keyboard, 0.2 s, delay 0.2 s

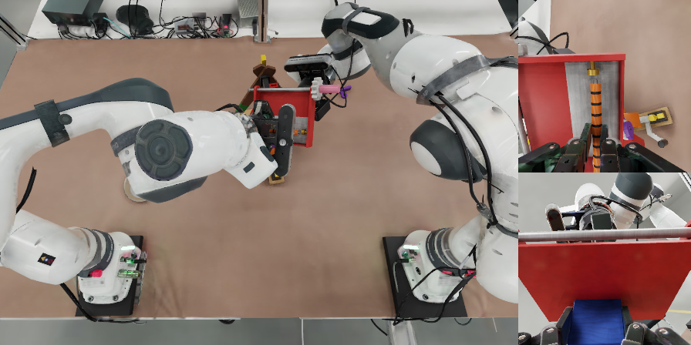R 70 547 328, -45 -21 -87, -85 41 34, 51. L 26 525 300, 40 76 51, -4 57 -82, 10. Camera 934, -1 94 35, 100 1 0

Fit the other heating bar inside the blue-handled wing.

R> x40 L> x10
